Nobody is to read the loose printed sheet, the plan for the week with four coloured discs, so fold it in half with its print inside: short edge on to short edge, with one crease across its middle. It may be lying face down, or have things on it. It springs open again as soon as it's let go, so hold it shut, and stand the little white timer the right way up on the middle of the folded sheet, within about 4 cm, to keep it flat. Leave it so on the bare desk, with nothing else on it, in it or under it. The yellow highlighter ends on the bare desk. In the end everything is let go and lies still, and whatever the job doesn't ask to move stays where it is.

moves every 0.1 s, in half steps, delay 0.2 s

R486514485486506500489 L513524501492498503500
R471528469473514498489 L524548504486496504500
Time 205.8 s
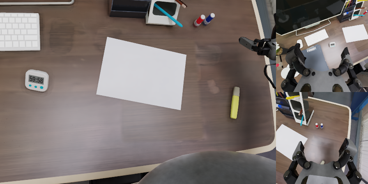C572 R625660340471558576593500536121e631653220 L431624296525559577595500468121e443630188

R459526469471512499480 L537564503480498503495e488474472
R460524471474510500486e513496509 L538566504479498504495e475460468
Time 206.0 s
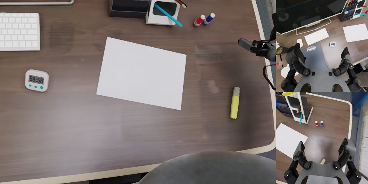C572 R624663337474564572595502532115e630653221 L432627296523562575595501470121e443630188

R470518479480510498492e528492506 L533564500480498506500
R475520475478508495487 L536562501482498504500
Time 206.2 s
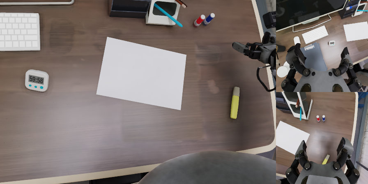C572 R620666334478572566596505527103e629653221 L436633297522567571596499472118e442628186

R473524472475510497488 L537564503479498504500e471462495
R472518478478508499491e525490517 L535558504482498504500e463452497
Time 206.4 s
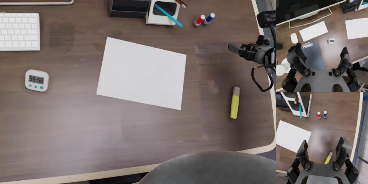C572 R618668332481577561597506523097e631653222 L438639297519572567596499473117e440625184

R469520477478508499486e561476518 L532562499480500506495
R476524473476510496488 L535566499479498504495
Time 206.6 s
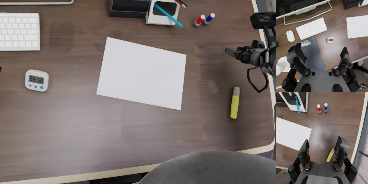C572 R615671329483582555598508518088e633652224 L442645298518576562597498475116e437622184

R478524476478508495492 L533558503482498504500
R481524474477506493486e596434548 L534558505482498504500e465466534
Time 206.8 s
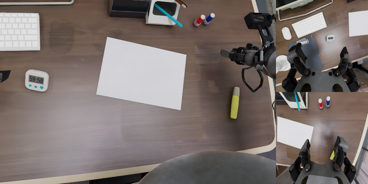C572 R612673326485586549599510513080e639650226 L445652298516581557597498476114e434619185

R480524472475508494487e586428559 L534562505480498506500e461460543
R488522477479508492492 L530560503481500507500
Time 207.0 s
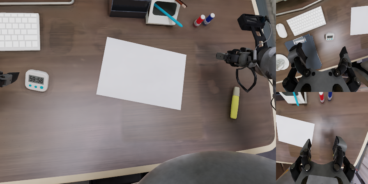C572 R609675323486590542599511508074e647645230 L448657298514584552597498477112e432617188

R487522480480508494487 L531558504483498506494
R477524474475510497488 L534562505482496504494
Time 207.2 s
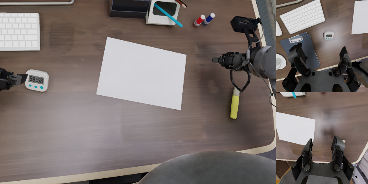C572 R606678320489593534599510504064e655638236 L451664298512588546598498478112e428613192

R482522478476510496492e525448560 L531556504482498504500
R481528481478510495486 L532556506482498504500e499512559
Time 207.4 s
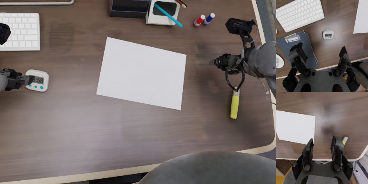C572 R604680317490596526599510500057e658634241 L454670298509591540598499480109e427613197

R473536479476512496487 L534558509482496504500e508520561
R470534479477508498492 L529552505483498503500
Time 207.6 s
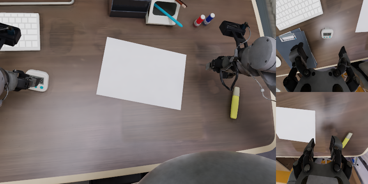C572 R601683315492598518599509495051e660629247 L457676299507594534598499481107e427615203

R467540488485506498493 L526538507489498502495
R465548493490506499494 L519528507491498501495
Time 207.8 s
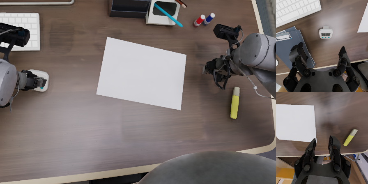C572 R599687312494599510599507490041e659628251 L460682299505596527598500482107e428617208

R461554491490504499495 L518524506491498501500e503500531
R470542490490504499500 L512518504e495490526
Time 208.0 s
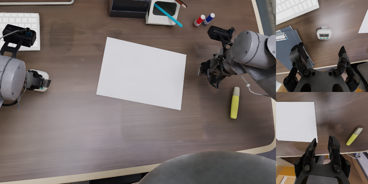C572 R596691311495600506599506488038e656628254 L462686299504597524599500483104e429619211

R475534494 L502508503
R481528500
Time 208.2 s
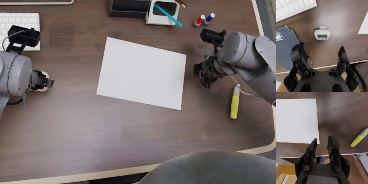C572 R593696311495600502599506486035e653631255 L464688300504598521599499484103e430620214

R483526499
R487522501 Le489480509
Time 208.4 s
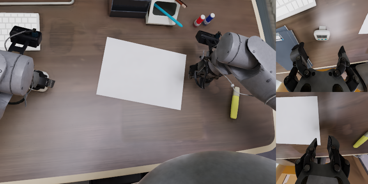C572 R591699311495600501599505486034e650633255 L464689300504598521599500484103e429619215

R490518499 Le486476511
R492514498 L496500500
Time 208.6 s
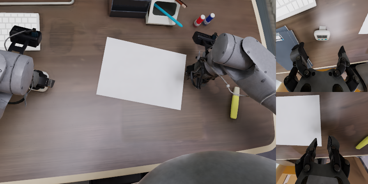C572 R589701311495600501599505485034e648635255 L464689300504598521599499484103e429619215

R493512500
R493512500e499496506
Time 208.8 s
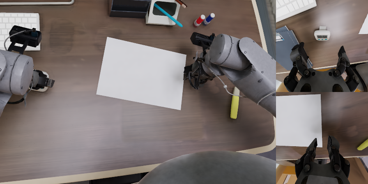C572 R588703311495600501599505485034e647635255 L464689300503598521599500484103e428617216

R496512500e501496506
R497510499 Le489480509
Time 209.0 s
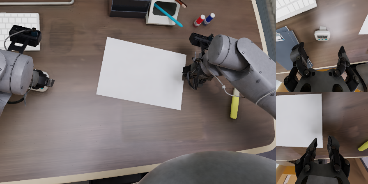C572 R588704311495600501599505485034e647636255 L464688300503598521599500484103e428617216

R498508501 Le487478510
R498504501
